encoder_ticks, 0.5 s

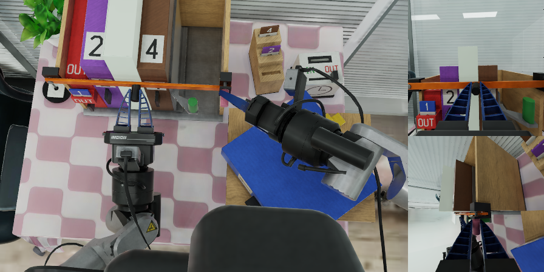R joints -32 -60 43 -126 -45 25 -3, 398 3 248, 52 75 -40, 0 -47 -88, 17. L joints 5 31 -41 -100 -116 58 -38, 399 191 231, 94 0 35, 0 -100 0, 18. Camera 96 33 1106, 25 1 -97, 5 -100 0
1687,1367,2541,614,1535,2336,2010,17,2105,2395,1578,909,724,2709,1612,18

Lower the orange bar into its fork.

1687,1367,2542,617,1537,2332,2009,42,2105,2396,1577,909,725,2705,1614,46
